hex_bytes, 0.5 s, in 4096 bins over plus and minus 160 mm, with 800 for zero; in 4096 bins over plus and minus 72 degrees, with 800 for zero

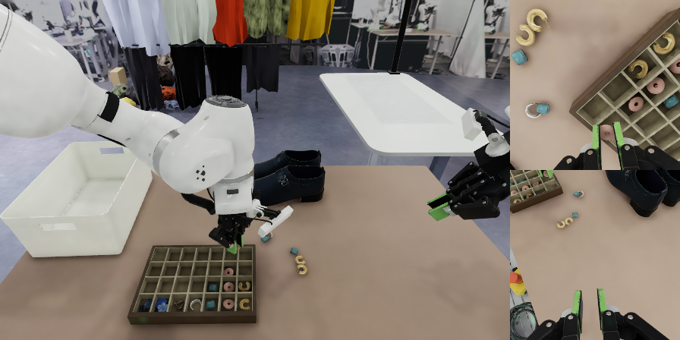R 343 370 405, -53 82 22, 38 0 92, 22. L -48 518 449, 0 100 0, -57 0 -82, 21. Camera 577, 0 57 82, 100 0 0

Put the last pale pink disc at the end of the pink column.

800800800800800800C0A7D18408C28037F57F2FF9
